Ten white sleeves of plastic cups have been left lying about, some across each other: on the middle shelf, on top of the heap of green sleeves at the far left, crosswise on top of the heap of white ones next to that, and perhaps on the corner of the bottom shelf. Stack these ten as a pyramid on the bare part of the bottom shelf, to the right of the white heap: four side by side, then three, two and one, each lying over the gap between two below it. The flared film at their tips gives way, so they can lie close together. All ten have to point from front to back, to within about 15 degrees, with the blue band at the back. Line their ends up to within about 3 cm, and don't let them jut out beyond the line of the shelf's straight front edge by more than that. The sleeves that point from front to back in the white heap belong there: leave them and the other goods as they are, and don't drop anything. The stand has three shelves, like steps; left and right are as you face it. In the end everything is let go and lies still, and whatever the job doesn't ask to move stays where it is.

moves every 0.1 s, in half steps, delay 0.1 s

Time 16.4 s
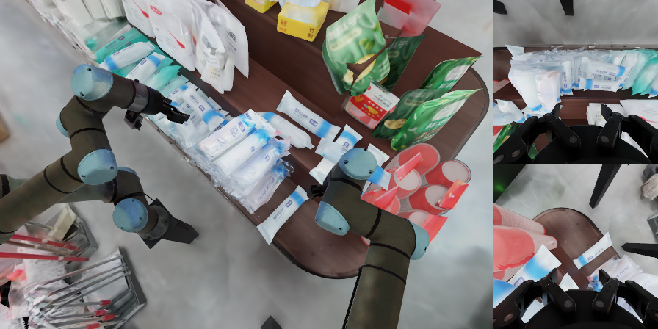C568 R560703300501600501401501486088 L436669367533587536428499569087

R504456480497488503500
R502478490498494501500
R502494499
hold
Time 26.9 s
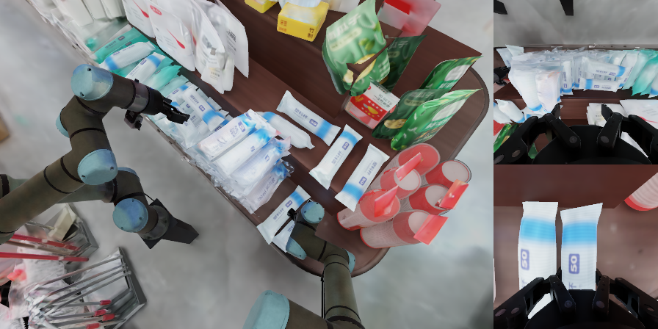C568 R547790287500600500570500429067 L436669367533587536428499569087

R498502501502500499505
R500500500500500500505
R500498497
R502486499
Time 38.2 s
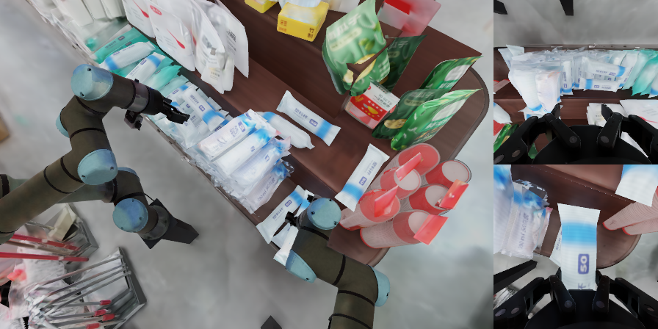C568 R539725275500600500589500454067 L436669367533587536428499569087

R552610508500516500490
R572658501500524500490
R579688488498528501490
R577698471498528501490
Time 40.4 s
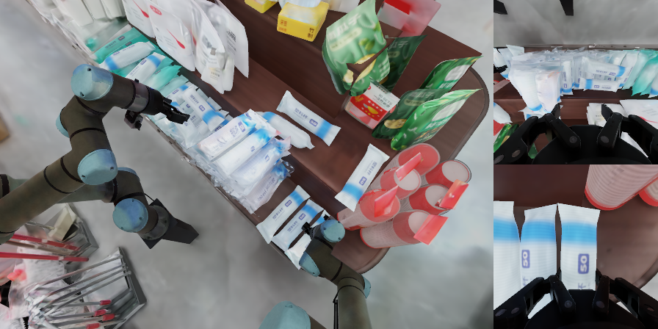C568 R562789272499600500571500429067 L436669367533587536428499569087

R495506504500500500514
R498504501500500500505
R501500502500500500505
hold
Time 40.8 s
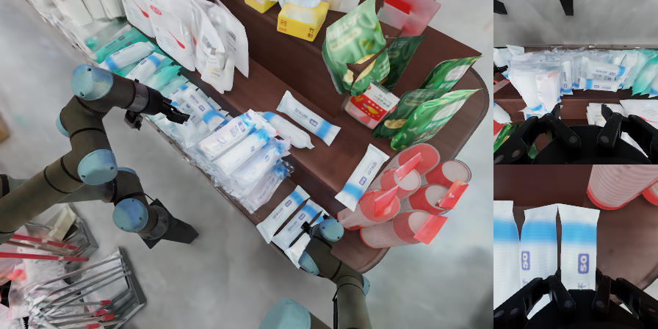C568 R561790272499600500571500429075 L436669367533587536428499569087

R500486500
R500476500
R500464500
R501464502
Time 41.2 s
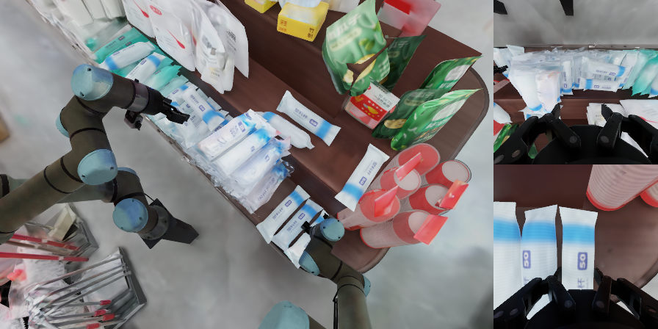C568 R561787272499600500571500429072 L436669367533587536428499569087

R501464502
R501474502
R496476495502500499517
R492476491502500499517
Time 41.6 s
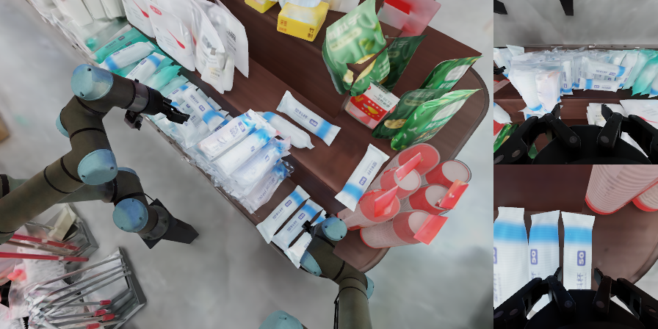C568 R561782272499600500571500429072 L436669367533587536428499569087

R487470488500500500517
R491480492500500500505
R495490497
hold
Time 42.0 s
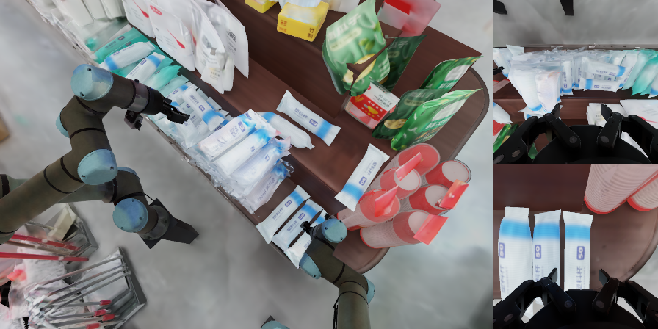C568 R560779271500600500571500429088 L436669367533587536428499569087

hold
hold
R492486509500498500500
R469456534500490500500
R437412567500478500500
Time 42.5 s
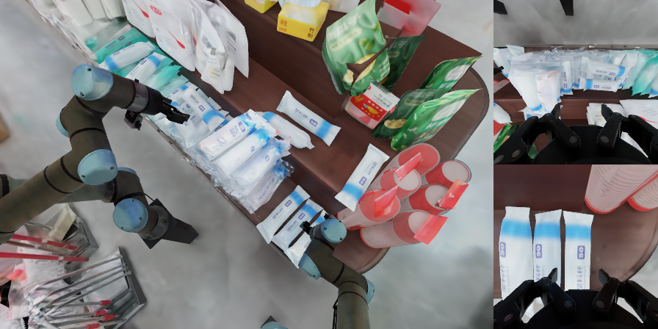C568 R559777271500600500571500430088 L436669367533587536428499569087

R400368589500468500500
R371336589500462500500
R352320574500460500500
R351326551502462499500
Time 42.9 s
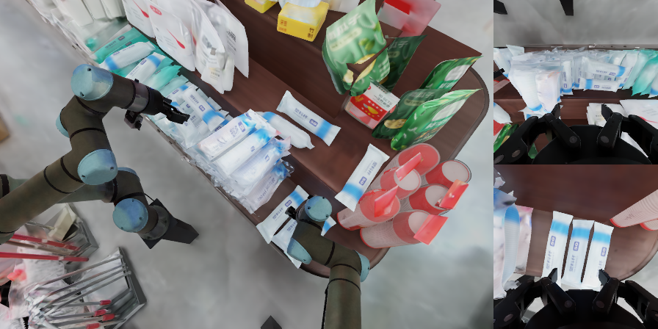C568 R537750287499600500585500448088 L436669367533587536428499569087

R372352528502470499500
R413400512500480500500
R460452503500492500500
R490488501
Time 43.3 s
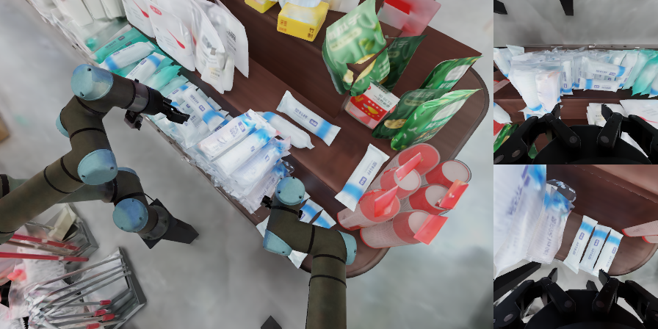C568 R520729291500600500592500461088 L436669367533587536428499569087

hold
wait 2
R508498506
R528490523497502497500
R562476547498506494500
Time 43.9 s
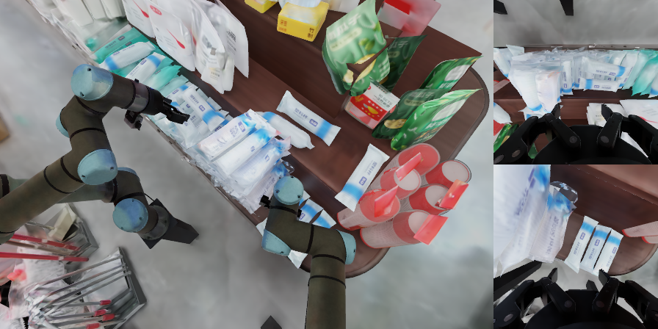C568 R521729292500600500592500460088 L436669367533587536428499569087

R595466571496510493500
R625460585495512491500
R647458592494514490500
R666456589492516488500
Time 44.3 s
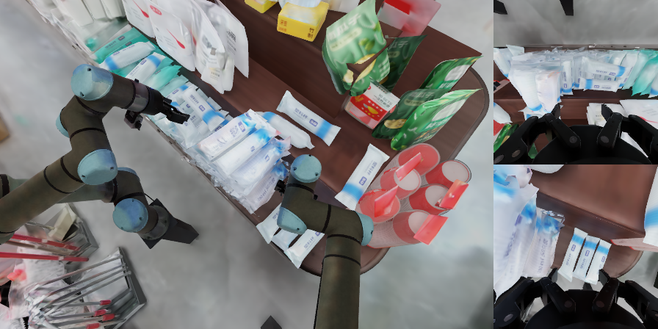C568 R541721306506600497589494454088 L436669367533587536428499569087

R678458582492516488500
R682460571492516488500
R680468556492516488500
R670474542494516490500
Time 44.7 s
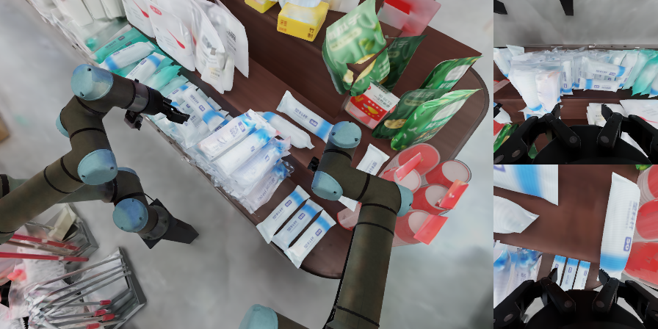C568 R573714320513599492583485446088 L436669367533587536428499569087

R652480527492514491500
R628486514493512492500
R597492506495510494500
R561496500497506497500
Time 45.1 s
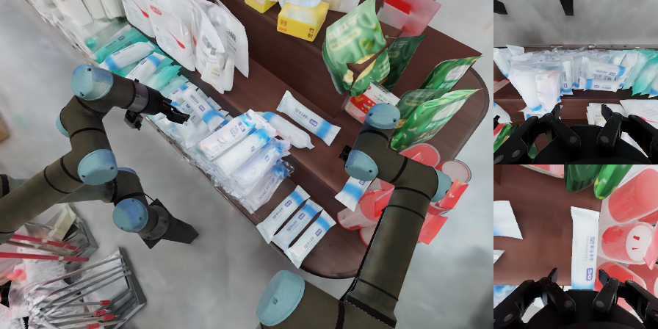C568 R597710324517598487577478440088 L436669367533587536428499569087

R528500499
R510502499
R503504500
hold
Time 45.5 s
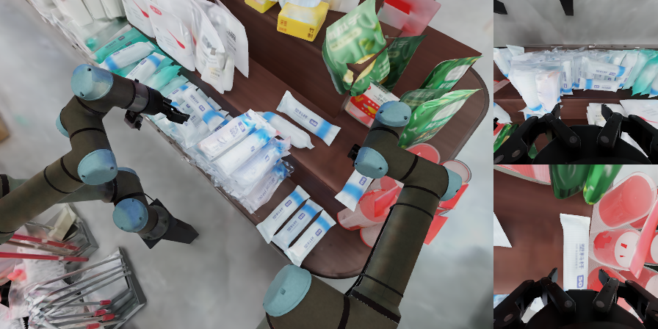C568 R600710324518598486576478439088 L436669367533587536428499569087

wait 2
R500514500
R501524502
R500530503
R503528500
R503532497
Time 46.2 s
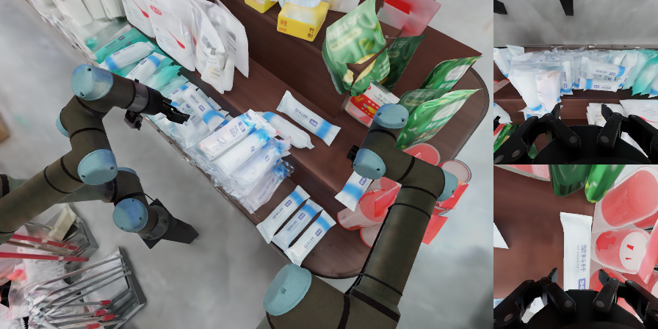C568 R600714324518598486576478439088 L436669367533587536428499569087

R506534495
R506530495
R506526495
R505522493
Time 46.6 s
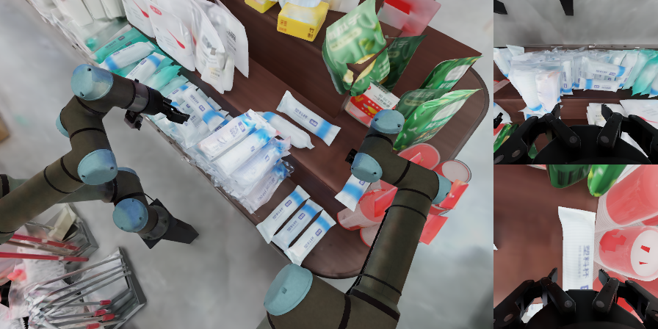C568 R601721323517597486576478440088 L436669367533587536428499569087

R506520495
R505514496
R502506499500500500460
R499504498500500500460
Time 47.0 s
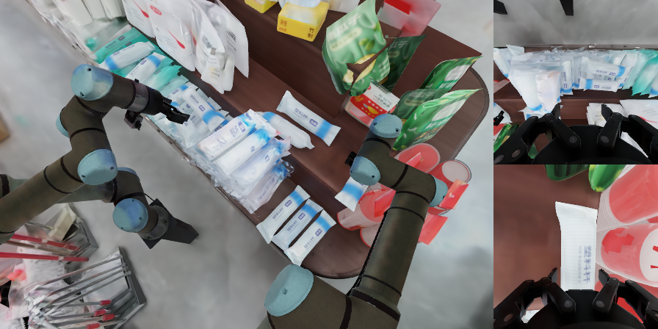C568 R602724323517597486576478440088 L436669367533587536428499569087

R500502500500500500460
R500502500500500500460
R500500500500500500460
R499500498500500500460
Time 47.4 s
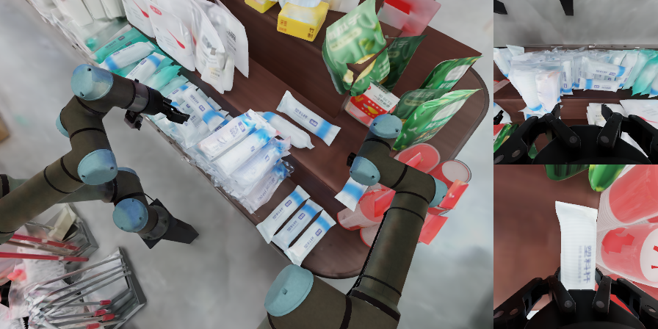C568 R602724323518597486576478439071 L436669367533587536428499569087

R493490501500502500460
R487480503500504500490
R481470506500506500490
R481470506500506500490
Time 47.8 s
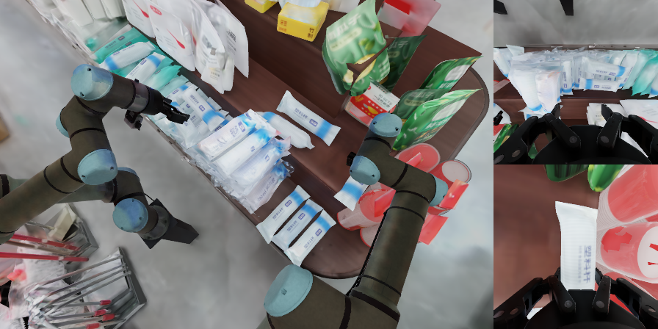C568 R601721323517597486575478438070 L436669367533587536428499569087

R481470506500506500490
R485478505
R491488505
R496498501
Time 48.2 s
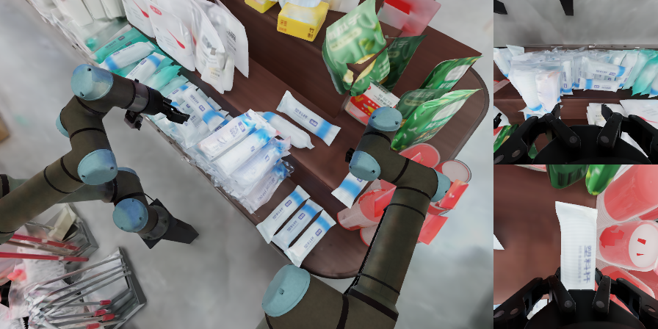C568 R598717324517597485573477436070 L436669367533587536428499569087

hold
hold
hold
hold
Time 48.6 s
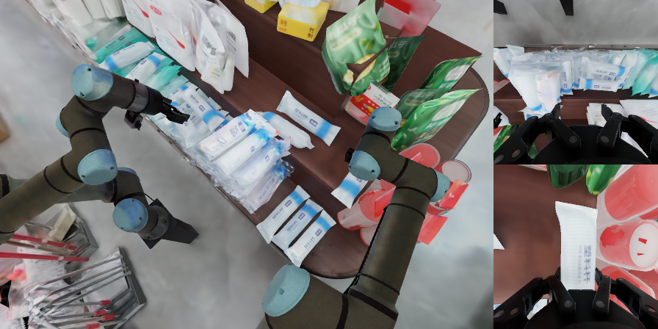C568 R598717324517597485573478436070 L436669367533587536428499569087

hold
R494496500500504500490
R479496494503510500490
R456494488506518500490
R432492479511526501490
R413490472513534502490
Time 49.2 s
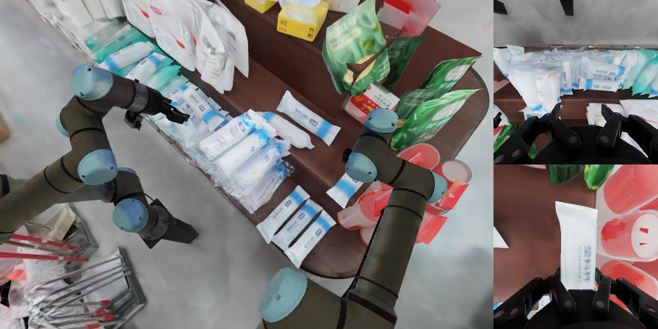C568 R593717322516598486569479430070 L436669367533587536428499569087

R398494461515540503490
R385496451514546504490
R376502441514550504490
R372504433514552507490
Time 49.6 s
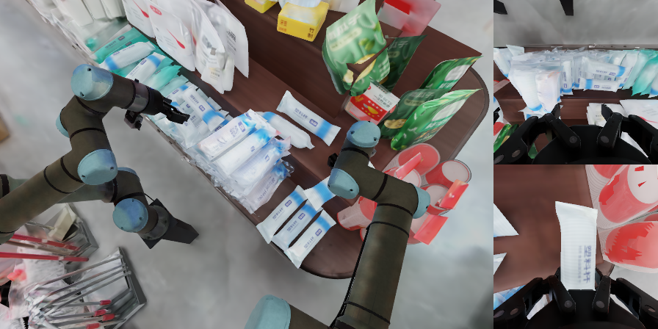C568 R572716314510599492545488412070 L436669367533587536428499569087

R372512428514550507490
R378512422512548508490
R387518423509544508490
R401518427507540508490
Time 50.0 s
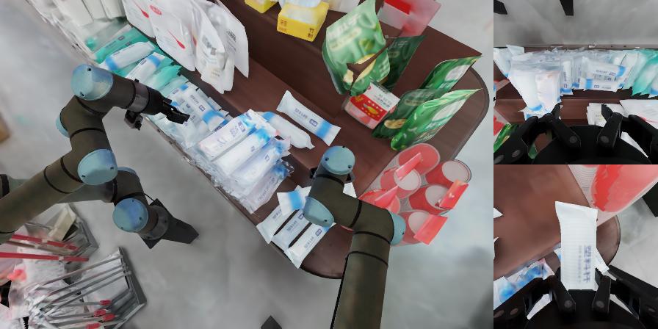C568 R549718300504600497516497401070 L436669367533587536428499569087

R417518437505534506490
R437514451504526505490
R461510470503516503490
R484504487501506502490
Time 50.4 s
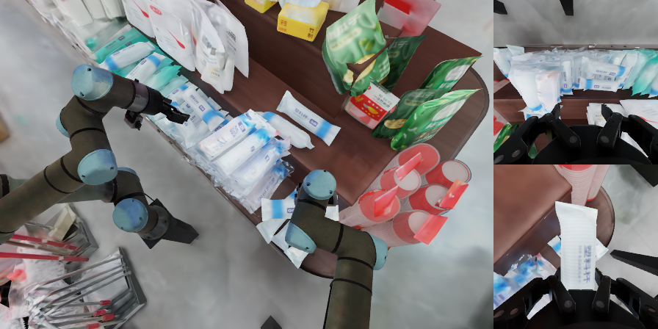C568 R537721291500600500499500400070 L436669367533587536428499569087

R497500497
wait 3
R502502499500502500490
R507510496500510500490
R516520494501518502490
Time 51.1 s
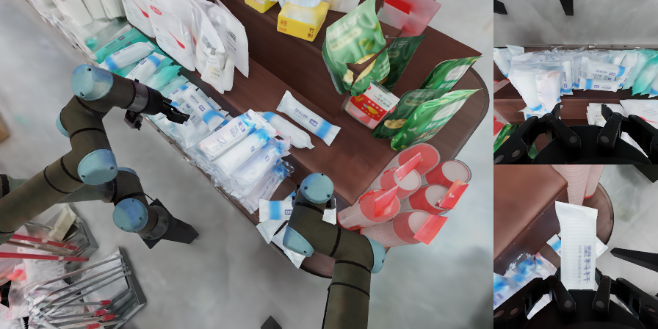C568 R537722290500600500497500400070 L436669367533587536428499569087

R526530491500528503490
R536540487501538504490
R543550482500548506490
R549560477500554506490
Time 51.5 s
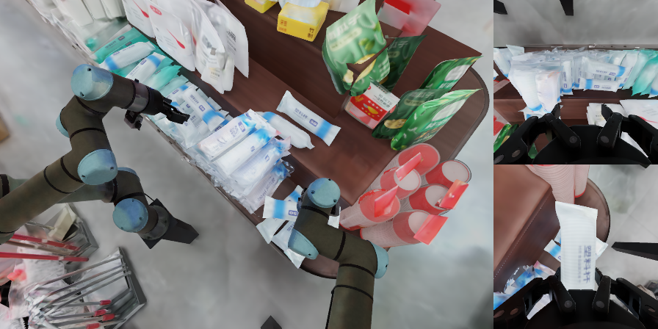C568 R542728288498600501475500403070 L436669367533587536428499569087

R550566473500560506490
R554570467500566506490
R554574462498572507490
R556576458498574507490
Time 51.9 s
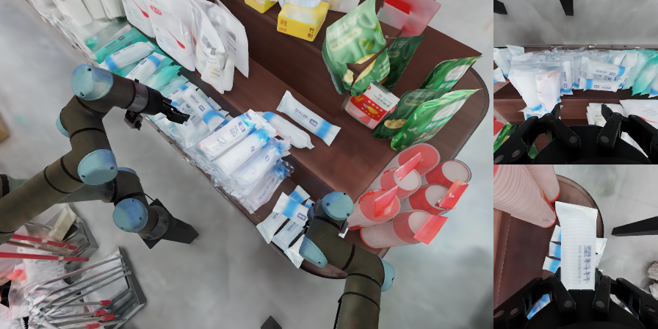C568 R552740282495600502439498421070 L436669367533587536428499569087

R555578453498578510490
R552578447498580510490
R548576443498582510490
R543574439497582508490
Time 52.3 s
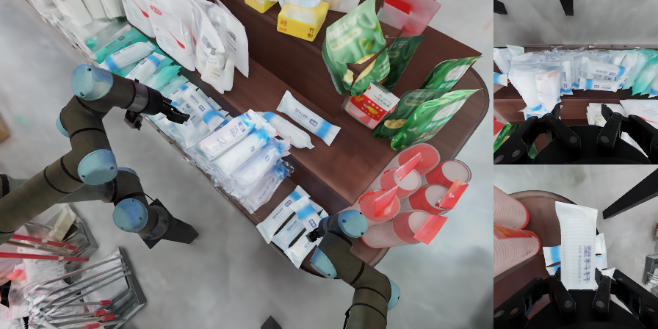C568 R561753273491599505409494459070 L436669367533587536428499569087

R540572439498582510490
R535568439496580511490
R529564438496576511490
R523558441496574511490
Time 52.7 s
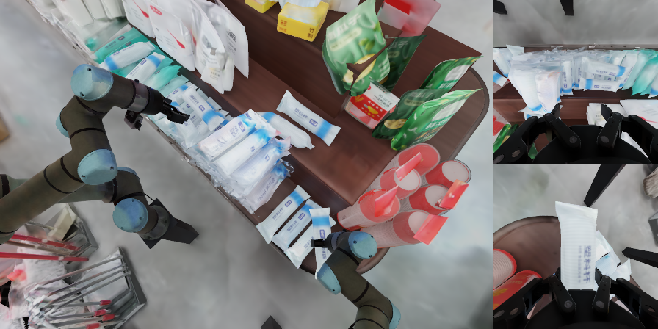C568 R568765262488599508401487509070 L436669367533587536428499569087

R518552445498570510490
R515548447498566510490
R511542451498558510490
R508536457498552510490
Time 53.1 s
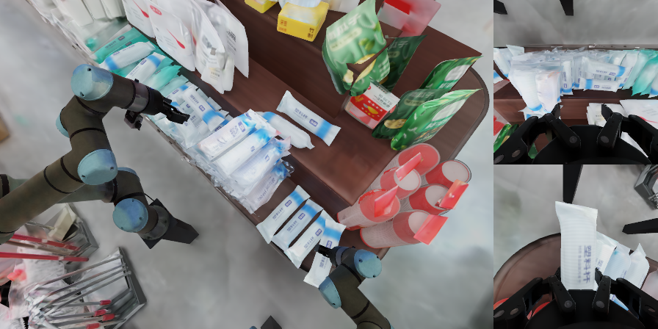C568 R571774253486598512414482548070 L436669367533587536428499569087

R503530463497544508490
R502524472498536507490
R500518479498526504490
R500510487500516503490
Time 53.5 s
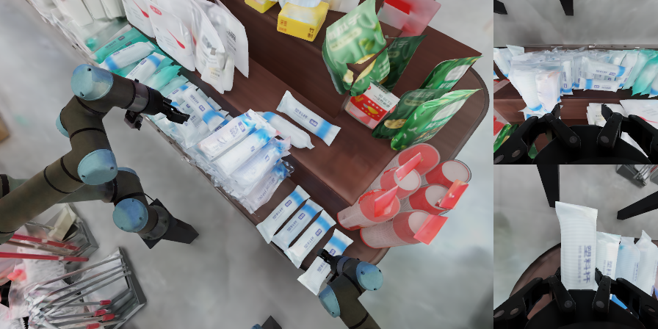C568 R571778247486598515429479567070 L436669367533587536428499569087

R499506493498506501490
hold
hold
hold
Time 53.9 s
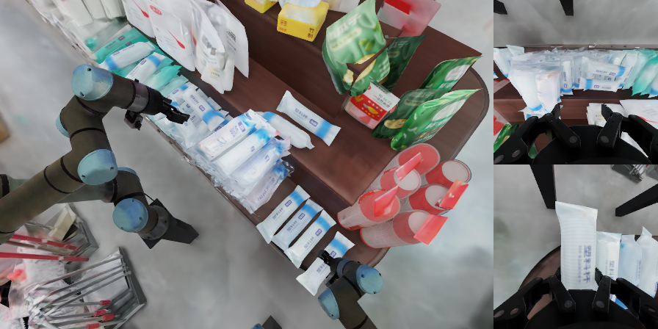C568 R571779246485598515431479569070 L436669367533587536428499569087

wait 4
R502508509
R507516518
R510522523
R510522523
R507522523
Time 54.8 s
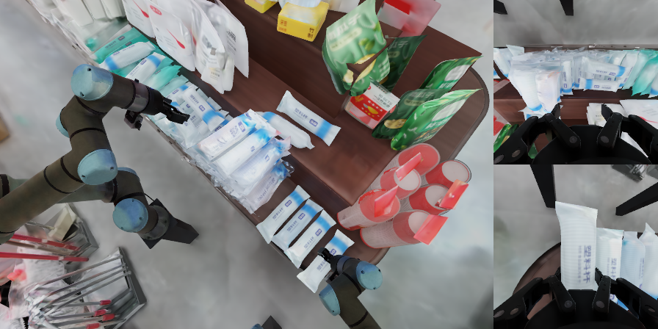C568 R573782249485598515431479569070 L436669367533587536428499569087

R504516517
R504516517
R506518519
R508522525
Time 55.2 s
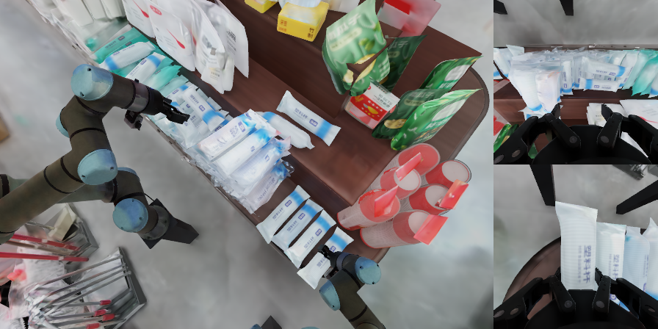C568 R574785253485598515431479569070 L436669367533587536428499569087

R508522525
R510522523
R506516516
R501510510
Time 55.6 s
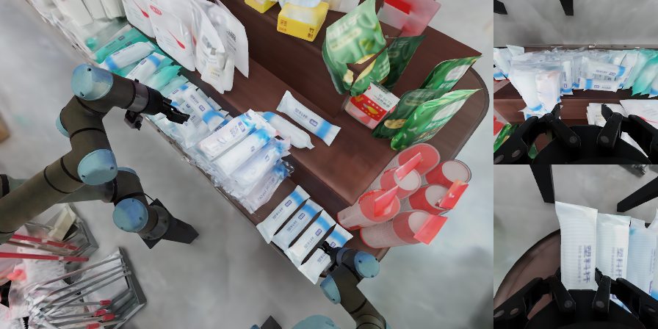C568 R575789256485598514431479569070 L436669367533587536428499569087

R497506505
R497506505500500500514
R498504501500500500505
R500500500500500500505
